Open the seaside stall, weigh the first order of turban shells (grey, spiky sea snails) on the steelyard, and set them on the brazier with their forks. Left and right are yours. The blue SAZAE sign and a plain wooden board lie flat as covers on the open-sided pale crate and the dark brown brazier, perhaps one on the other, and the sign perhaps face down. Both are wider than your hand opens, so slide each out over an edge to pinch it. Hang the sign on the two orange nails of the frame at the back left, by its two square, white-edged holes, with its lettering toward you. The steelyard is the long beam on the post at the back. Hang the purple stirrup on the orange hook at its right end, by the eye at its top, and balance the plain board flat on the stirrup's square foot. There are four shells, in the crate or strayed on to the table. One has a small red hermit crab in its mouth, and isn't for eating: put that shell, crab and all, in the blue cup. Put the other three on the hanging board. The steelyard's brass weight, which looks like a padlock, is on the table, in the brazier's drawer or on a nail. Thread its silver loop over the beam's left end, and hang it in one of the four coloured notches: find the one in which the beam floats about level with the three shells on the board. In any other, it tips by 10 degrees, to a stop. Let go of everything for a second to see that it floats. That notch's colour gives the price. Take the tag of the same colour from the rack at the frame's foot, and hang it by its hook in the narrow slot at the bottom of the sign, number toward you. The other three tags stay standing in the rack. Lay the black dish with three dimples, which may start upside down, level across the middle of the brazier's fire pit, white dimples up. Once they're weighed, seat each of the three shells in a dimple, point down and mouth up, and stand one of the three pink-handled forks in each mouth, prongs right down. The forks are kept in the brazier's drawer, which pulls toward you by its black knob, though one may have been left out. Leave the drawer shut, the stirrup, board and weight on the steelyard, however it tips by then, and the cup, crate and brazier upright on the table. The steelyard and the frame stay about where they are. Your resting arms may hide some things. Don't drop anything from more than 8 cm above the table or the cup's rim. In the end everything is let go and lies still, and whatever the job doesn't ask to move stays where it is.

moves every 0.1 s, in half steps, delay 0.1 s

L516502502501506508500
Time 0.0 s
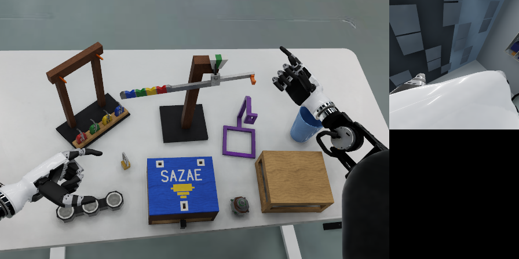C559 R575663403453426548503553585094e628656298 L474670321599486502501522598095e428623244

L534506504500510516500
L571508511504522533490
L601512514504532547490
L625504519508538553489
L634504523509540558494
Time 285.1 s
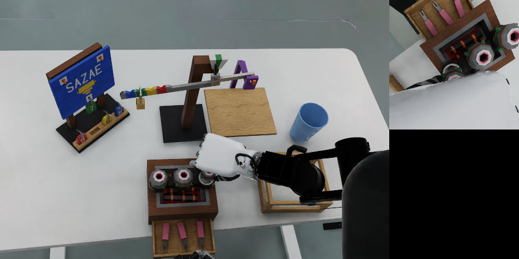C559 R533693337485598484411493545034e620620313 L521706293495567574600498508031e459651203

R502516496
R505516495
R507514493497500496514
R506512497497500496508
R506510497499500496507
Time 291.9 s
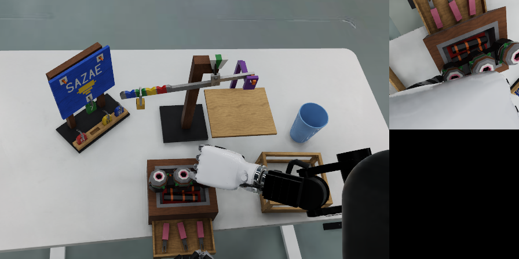C559 R533692335489599497404490525034e622620313 L521706293495567574600498508032e459651203

R502490514468502500490
R502492514466502500490
R500490516468502502490
R501494512468500502490
R499494512466500500490
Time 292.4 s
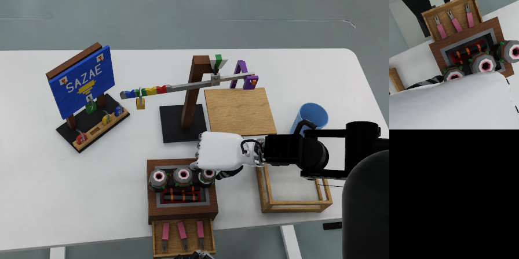C559 R533691336489594469404498527034e622617313 L521706293495567574600498508032e459651203

R499496510482502500490
R497496508
hold
hold
hold
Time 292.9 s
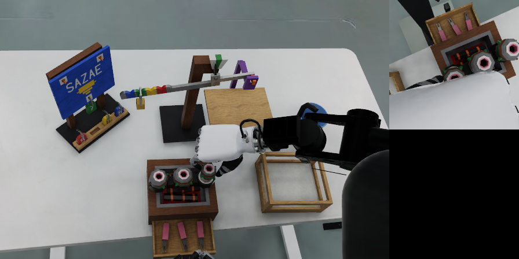C559 R533691337489590459404501528034e620618313 L521706293495567574600498508032e459651203

R500508500
R500518500
R500522500
R500518502
R500512502
R502510500
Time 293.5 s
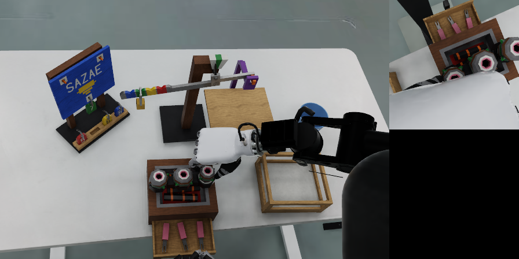C559 R533694338489590459404501528034e620620314 L521706293495567574600498508032e459651203

R502506500
R502504500
R500502500500500500514
R500502500500500500508
R502502500500500500507
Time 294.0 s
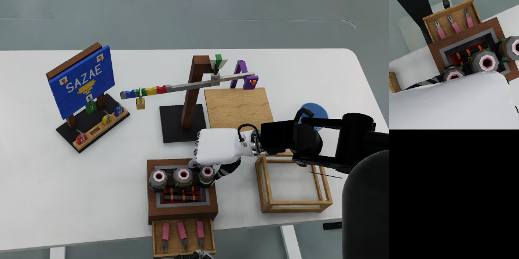C559 R533694337489590459404501528034e620620314 L521706293495567574600498508032e459651203

hold
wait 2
R500500500500500500506
R500500500500500500506
hold
hold
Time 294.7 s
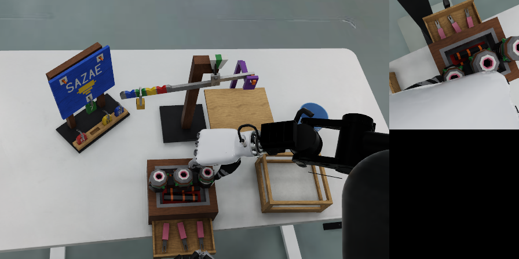C559 R533695337489590459404501528036e620620314 L521706293495567574600498508032e459651203

hold
hold
R500500500500500500513
R500500500500500500513
R500500500500500500508
hold
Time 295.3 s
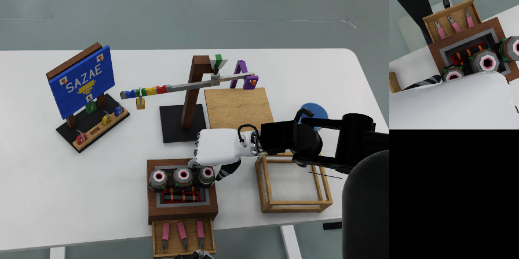C559 R533695337489590459404501528046e620620313 L521706293495567574600498508032e459651203

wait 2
R503488506
R504474513
R507456521
R509448523
R507460521
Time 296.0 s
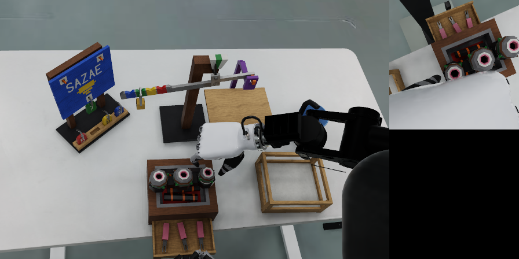C559 R534688340489590458404501527047e620617313 L521706293495567574600498508032e459651203

R504474515
R501488506
R500494504
hold
hold
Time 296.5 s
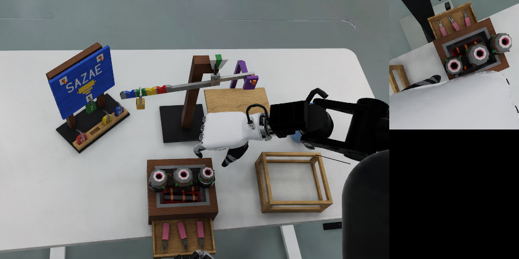C559 R535685342489590459404501528047e621614313 L521706293495567574600498508032e458651203

hold
R498500486504492499500 L491494509500500498500
R497502473510486497500 L479486520501500494500
R493506439527468497492 L456468543505500489500
R493510412539456495492 L440454561508500485500
R491522394539450495488 L429446572508500483500
R491530396539450495491 L424444575508502483500
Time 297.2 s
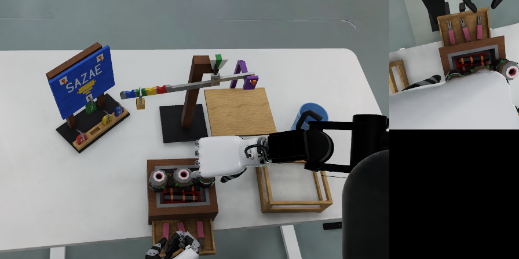C559 R533686329500598479400501503042e621613313 L510699302501566575599487511032e453650208

R493556410533456494492 L426450574508502485500e434476564
R492576420527462495500 L431452572506500485500e437472567
R496594437519472496494 L447466552505502493500
R494598447512478497500 L466476534504502497500
R496574465506486497500e443520507 L486490516
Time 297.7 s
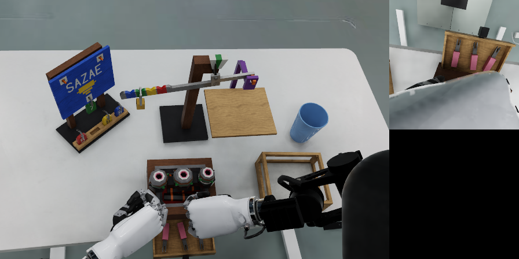C559 R531703312506600507404508472027e615617314 L495688318509562578596473510032e441645219

R497548475504492499500e447498506 L495496507e484484518
R497518492504494499500 Le486486514
R499506494 L496496503
L498498504
hold
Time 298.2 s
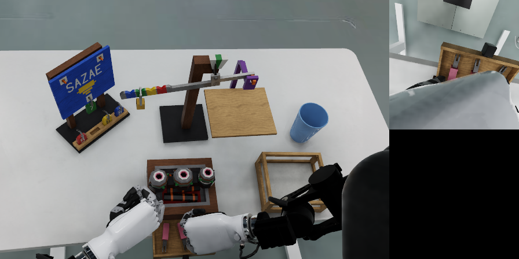C559 R531711308507599510406510467026e607619315 L494688319510562578596472510032e439643222

hold
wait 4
R502484500 L505508491497502506500
R506470501 L510516483495506509500
R512432501 L527536461488514519496
R518402502e522402487 L537554444482520528500
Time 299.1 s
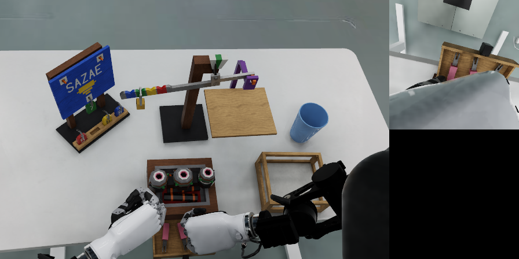C559 R531706307507599509406510467026e608615315 L495690317509564576597477508032e438643223

R518386504e527390475 L543568443479530536495e482484528
R519386506 L544574451477536539500e482498548
R513414506 L537566478481540542500
R507442505 L535560492483540538500
R504474502 L528538505491530525500
